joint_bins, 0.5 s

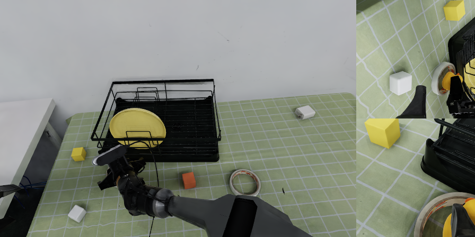R joints 63 162 -131 -70 27 85, 397 257 48, 68 47 -56, 55 -83 -3, 20. L joints 69 90 -35 -61 57 40, 230 443 174, 67 -26 -69, 64 -27 72, 72. Camera 25 38 651, 68 3 -73, -2 -100 -6

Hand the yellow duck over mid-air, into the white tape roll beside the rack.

128 133 127 115 126 145 23 128 128 128 128 128 128 186
